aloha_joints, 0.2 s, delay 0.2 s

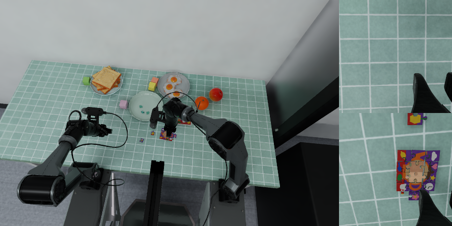R joints 48 112 -77 -1 58 -37, 250 -21 55, 2 2 -100, 100 -9 2, 29. L joints 3 59 -23 -6 39 7, 194 300 81, 34 0 -94, -1 -100 0, 28. Camera -153 -37 979, 46 3 -89, 9 -100 2
[0.045, 1.037, -0.408, -0.096, 0.673, 0.127, 0.28, 0.842, 1.956, -1.336, -0.011, 1.014, -0.639, 0.29]

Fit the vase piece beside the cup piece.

[0.045, 1.037, -0.408, -0.096, 0.673, 0.127, 0.28, 0.935, 2.151, -1.628, -0.003, 1.132, -0.541, 0.30]
